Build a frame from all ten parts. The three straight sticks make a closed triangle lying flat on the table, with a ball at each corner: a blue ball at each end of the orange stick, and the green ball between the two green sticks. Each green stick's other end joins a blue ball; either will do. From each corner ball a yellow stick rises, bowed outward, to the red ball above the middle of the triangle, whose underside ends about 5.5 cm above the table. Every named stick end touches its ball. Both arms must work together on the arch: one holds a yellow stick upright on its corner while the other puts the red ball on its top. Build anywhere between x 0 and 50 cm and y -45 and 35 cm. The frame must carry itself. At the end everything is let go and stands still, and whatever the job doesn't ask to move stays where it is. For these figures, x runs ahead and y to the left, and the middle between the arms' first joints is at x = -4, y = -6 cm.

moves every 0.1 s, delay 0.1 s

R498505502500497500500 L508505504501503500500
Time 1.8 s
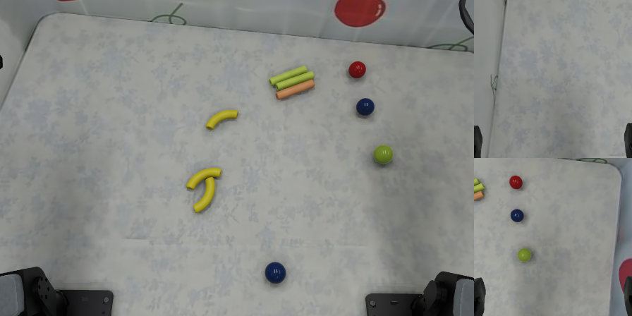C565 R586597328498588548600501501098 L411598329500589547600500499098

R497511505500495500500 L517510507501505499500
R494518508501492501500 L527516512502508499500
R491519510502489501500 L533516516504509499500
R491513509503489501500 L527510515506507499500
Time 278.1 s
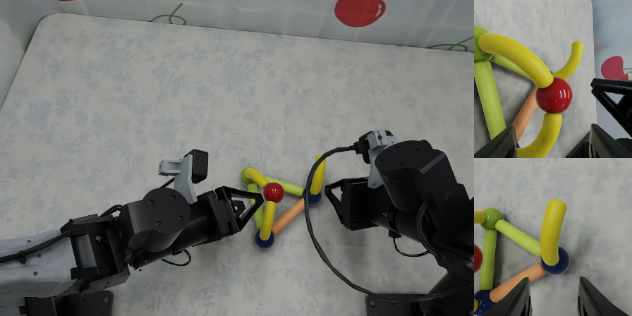C565 R538649305461577550592532523034 L503647299578545544551414496051

R488515518505508503500 L513505508485510499500
R487514521506509504500 L514507503483512499500
R488505520507508505500 L511508494486511500500
R490500519507507505500 L510510492485512500500
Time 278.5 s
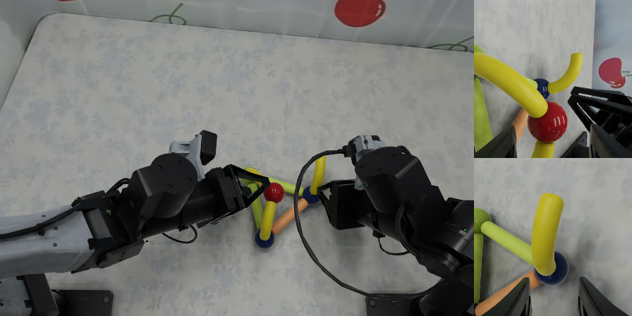C565 R536656308464578551593530518034 L507647305581547534549413503051

R491496518506505505500 L510510493485511500500
R493500514504504504500 L508509497486510501500
R495501511503503503500 L508508494490508501500
R496501509503502503500 L507508491493506501500
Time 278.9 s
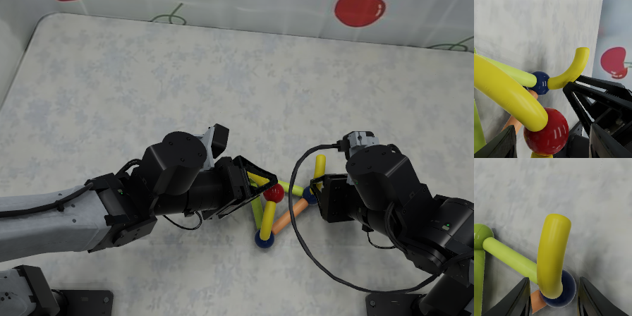C565 R533656311463576554593532518034 L510649306584550523549413509051

R496501509502502502500 L507509492495504501500
R497501508502502502500 L505508493496503501500
R498500506502502502500 L507505495497502500500
R498498506502502502500 L508502496
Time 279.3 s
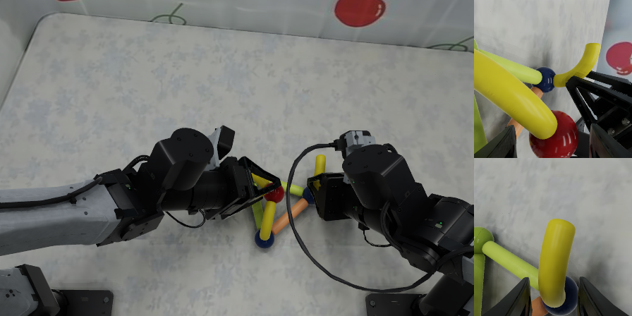C565 R533657312463575555593533518034 L511651306583552520551414511051

R499499505501502501500 L507500497
R499499505 L505499496
R499499504 L504498496
R500498504 L504498495
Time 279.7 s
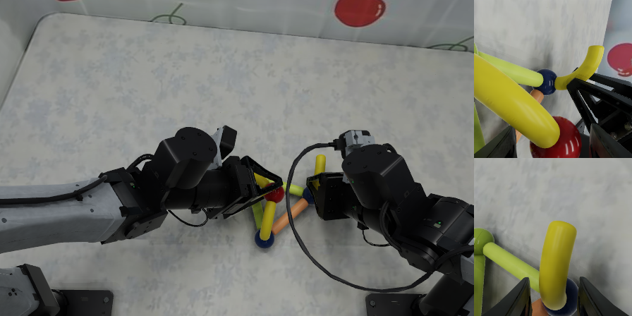C565 R532657312463575555593533518034 L512652306583552519551415512051

R500497504 L504499495
R500498503 L503499495
R500499502 L503499496
L502499498
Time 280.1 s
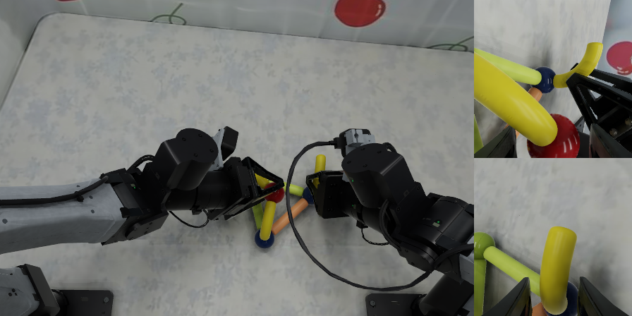C565 R532657313463574556593534517034 L512652306584552519550414512051

hold
hold
hold
hold
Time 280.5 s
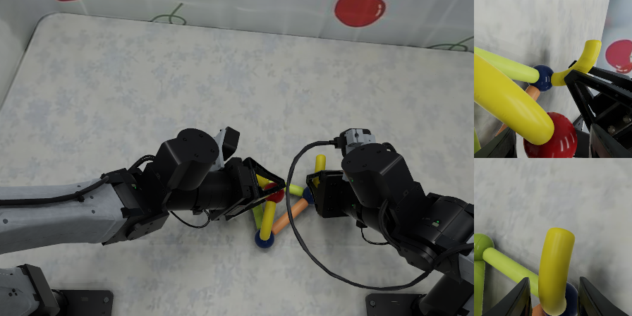C565 R532657313463574556593533517034 L513652305584551518550414512051

R504504495498500498473 L498504499499500502472
R509510490495500495473 L496507497498500503472
R505498494497500497488 L497501498499500502485
R501487497499499499492 L499494499500500501489
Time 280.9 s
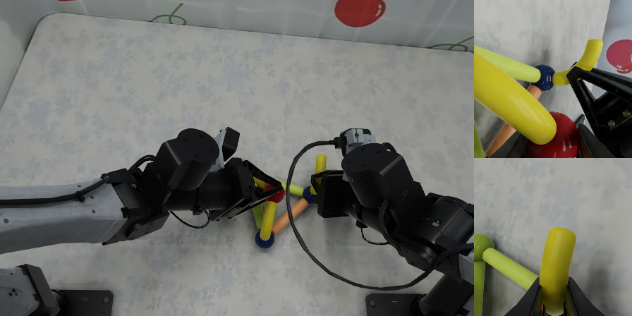C565 R533657313463574556593533516016 L513652305584552518550414512034

R498479500501499501492 L500490499501500500489
R497480501502499502492 L499490500501500500489
R496486500502497501490 L497490500
R496492498501495500490 L496490501
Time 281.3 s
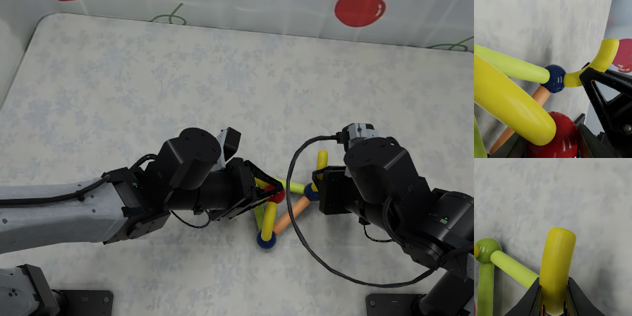C565 R532653313463574556593534516016 L513652305583553517551415512034

R495494497501492500490 L495490501
R494495496501490500490 L494491501
R493495495501487501490 L494491500
R492494494501484501490 L493491500
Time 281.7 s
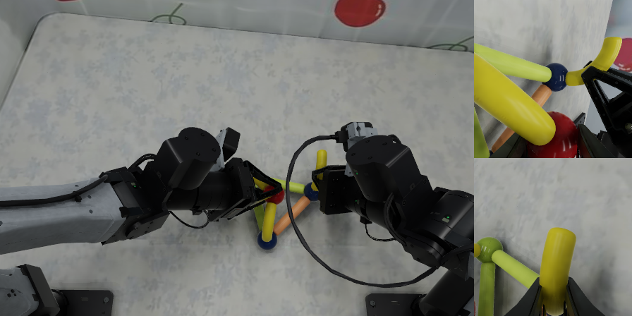C565 R532653313461574555592533521016 L513651305583553517552415513034

R491494494501482501490 L492492502
R491495493502480501490 L491493502
R491495493502479501490 L491495502
R491495493502478502490 L492496501
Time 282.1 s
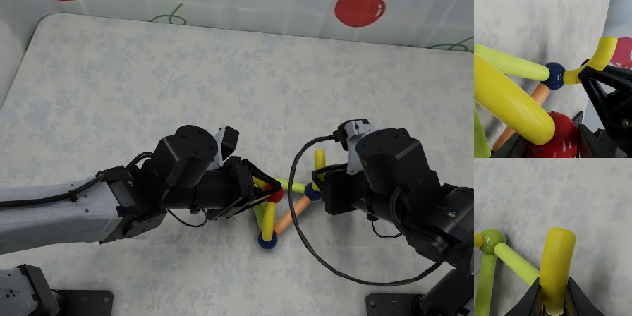C565 R532653313455574550589532532016 L512650305584552516551415512034

R490495493502477502490 L492496501
R490496492502477501490 L493497501
R490496492502477501490 L493497500
R490496492502477501490 L494498500
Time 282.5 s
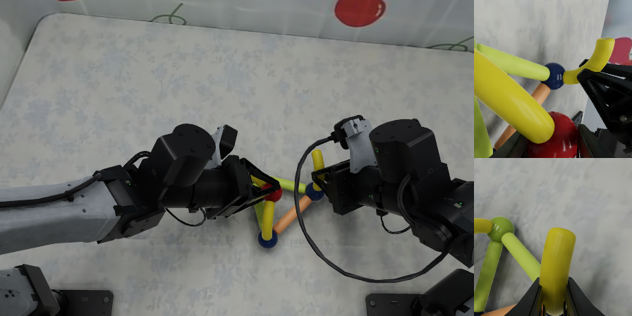C565 R532652313448573544584532545016 L511650305584552517550414512034

R491496491501477501490 L496499500
R491497490501477501490 L498501500
R492497489501477501490
R492498488500478501490
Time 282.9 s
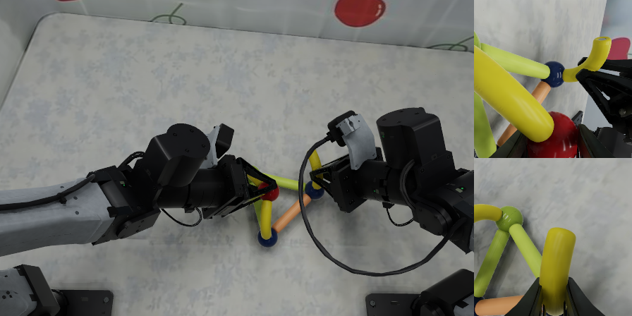C565 R531652313441573535574530560016 L510649305584552517550414511034

R493498488500478501490
R493498488500478502490
R493497488500478502490
R493497487500478502490
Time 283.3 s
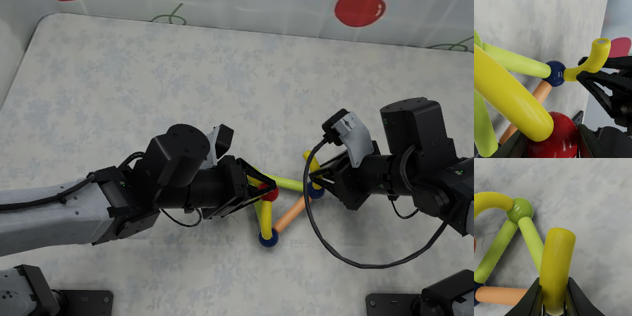C565 R531652313438573528565529570016 L510649305584552517551414511034

R493497486499477502490
R494497486499478503490
R494497485499478503490
R494497485499478503490
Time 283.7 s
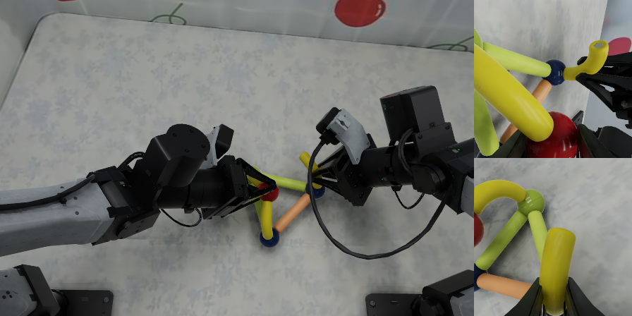C565 R530652312435574518553528580016 L510649305584552517551414511034

R494497485498478503490
R495497484498478503490
R495496484498479503490
R496496483498479503490
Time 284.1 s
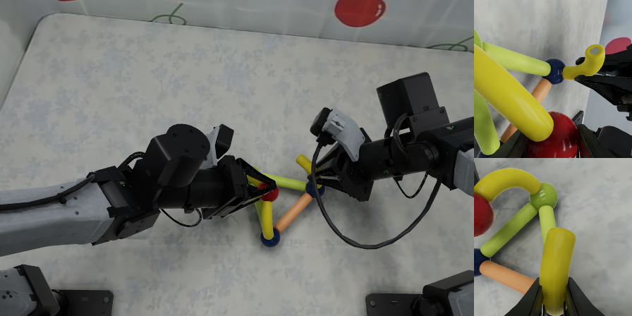C565 R530653312434574506537526589016 L510649305584552517551414511034

R496496483497479504490
R496496483496480504490
R496495482496480504490
R496495482496480504490
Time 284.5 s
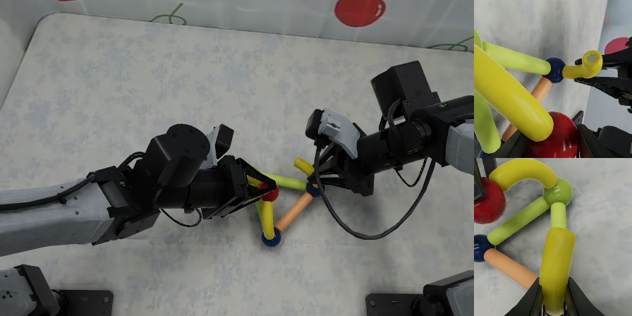C565 R530653312434575496522524595016 L510649305584552517551414511034

R497494482496480504490
R497494482495481504490
R497494481495481504490
R497494481494481504490
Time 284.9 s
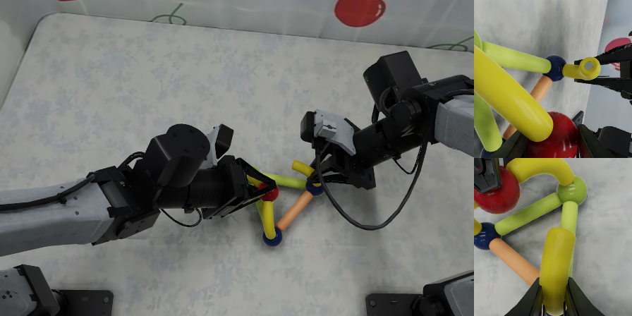C565 R529653312436576487507522597016 L510649305584552517551414511034

R497494480494481504490
R497494480493481504490
R498494479493481504490
R498494479493481504490
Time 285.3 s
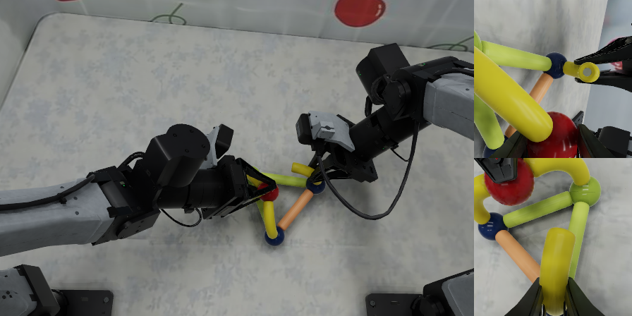C565 R529653312440576477490521597016 L510649305584552517551414511034

R499494479493481503490
R499494478493481502490
R499494478493482502490
R499494478492482501490
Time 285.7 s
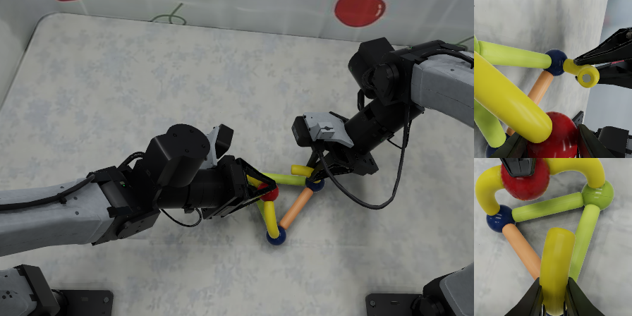C565 R529653312444577469474519595016 L510649305584552517551414511034

R499494478492483501490
R499494479492484501490
R500494479491486501490
R500494479491488500490
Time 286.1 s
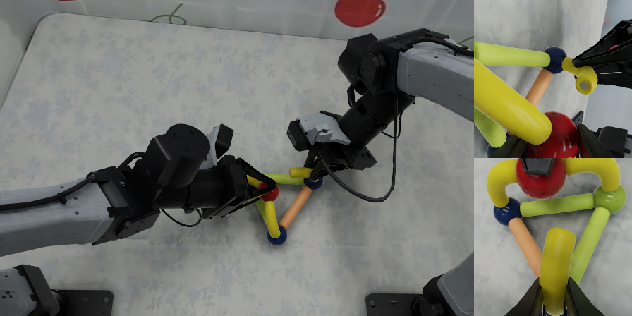C565 R529653312449577462460518590016 L510649305584552517551414511034

R499494480491490500490
R499494480491492500490
R499494481490494500490
R499494481490495500490
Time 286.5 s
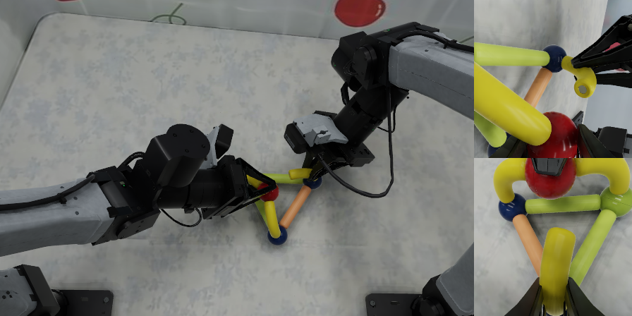C565 R529653312452578459454518587016 L510649305584552517551414511034

R499494481490497500490
R499494481490497501490
R499494481490498501490
R500494482490499501490
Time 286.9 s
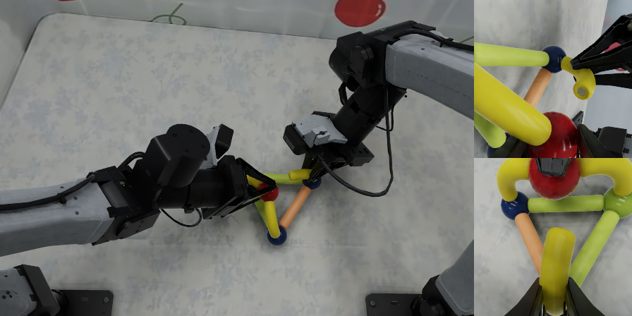C565 R529653311454578457452519586016 L510649305584552517551414511034

R499493485491500501490
R499494489493500501490
R499496492495500500490
R499497496
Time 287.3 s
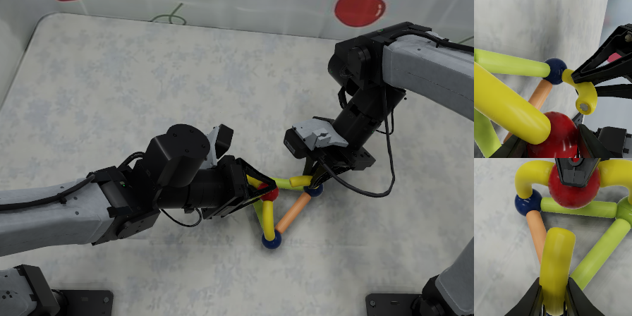C565 R529652308454575452451524584016 L510649305584552517551414511034

R500498499
hold
hold
hold
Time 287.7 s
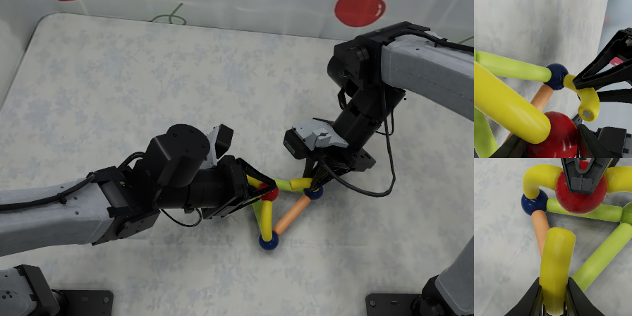C565 R528651307454574450451526583016 L510649305584552517551414511034

hold
R500503502500501501490 L502500501
R501506502500501503490 L504501501
R501509501500502504490 L506502502
R501511501499502505490 L508502503
R501511501500502504490 L508501504
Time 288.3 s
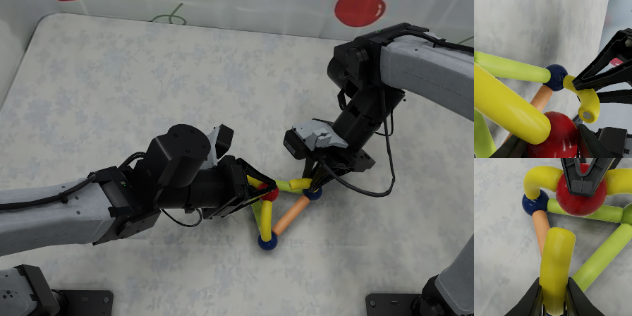C565 R528652307453572450451526583016 L510650305584552517551414511034

R501511502500502504490 L508501505
R501512502500501505490 L509500505
R502510502501501504490 L509499505
R501508501501501503490 L507498505
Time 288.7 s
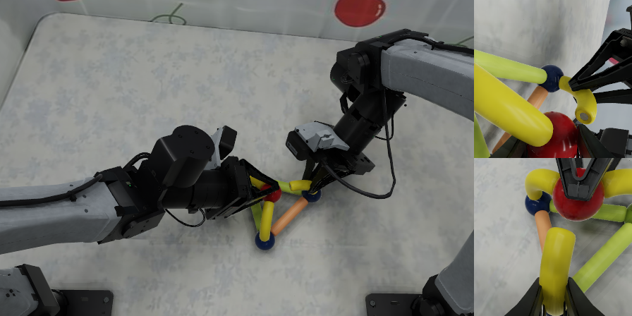C565 R528654307450570449451526583016 L512651305584552517551415511034

R501506501 L506497505
R501505501 L505496505
R501505501 L505496505
R501504501 L505496505
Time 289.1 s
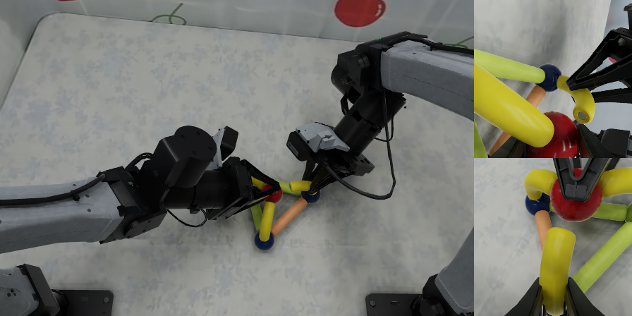C565 R528655307449569449451525584016 L512652305584552517551415511034

R501503501 L505496504
R501502502 L503497503
L501498501
hold
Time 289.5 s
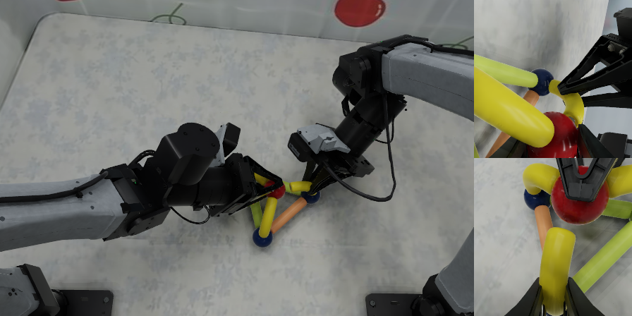C565 R529656307448569450451524584016 L513651307584552518551414511034

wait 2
L501499498
L501499497
L501499497
L500499497
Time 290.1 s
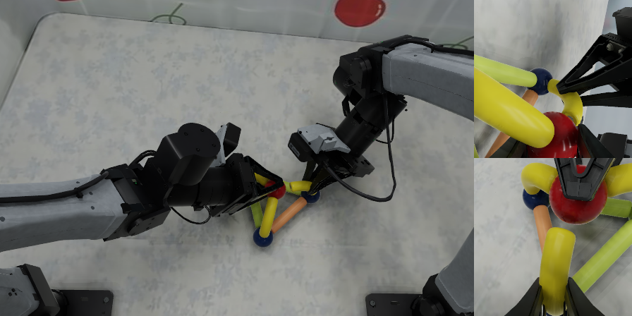C565 R529656307448569450451524584016 L513651306584552518551414511034

L500499498
L500499498
L500499498
L500499498
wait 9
L499499500
L500499501
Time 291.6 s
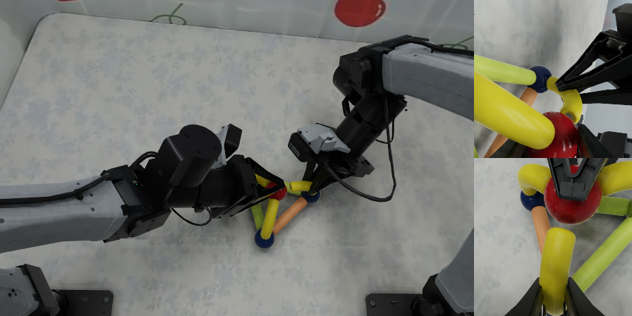C565 R529656307448569450451524584016 L514650306584552518551414511034

L501500501
L502500501
L502500501
L502500501
L502500501
L502500501
L502500501
hold
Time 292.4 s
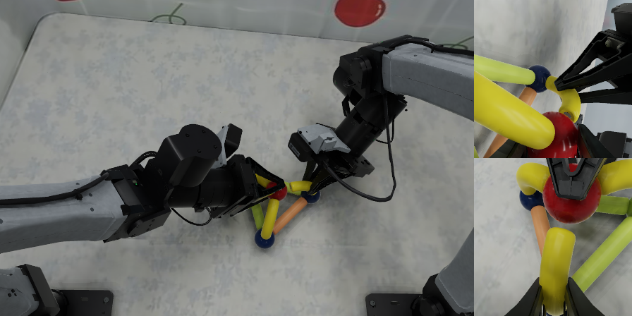C565 R529656307448569450451524584016 L514650306584552518550414511034

hold
L501502501
L500502501
hold
L500502501
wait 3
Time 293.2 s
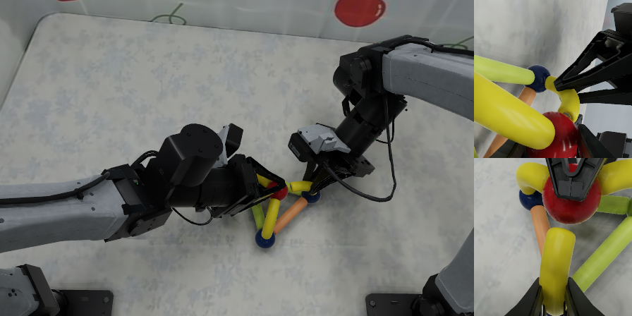C565 R529656307448569450451524584016 L514650306584552518551415511034

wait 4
L502500501
L504501501
L506500501
L507499502
R498498499 L506498501
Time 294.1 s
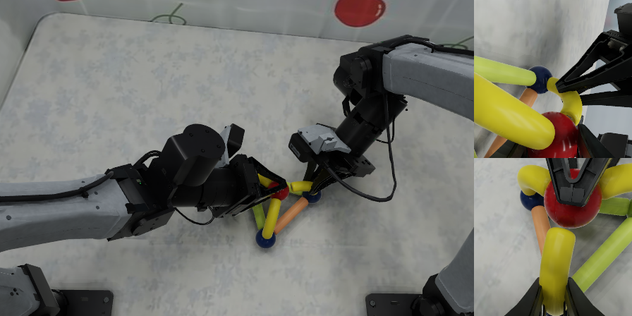C565 R529656307449570451451524584016 L515651306583552517551415511034

R498498499 L505497500
R498498499 L503497499
R498498499 L503497500
R498498499 L503497500
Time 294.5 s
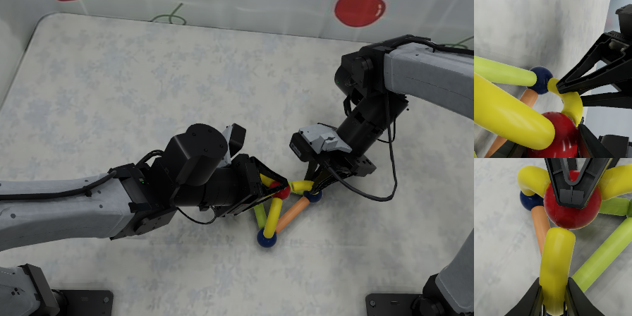C565 R530656308448570451452524584016 L515651306583552518551415512034

R498498499 L503497500
R498498499 L503497500
R498498499 L503497500
R498498499 L503497500
R498498499 L502497500
R498498499 L502497500
R498498500 L501497500
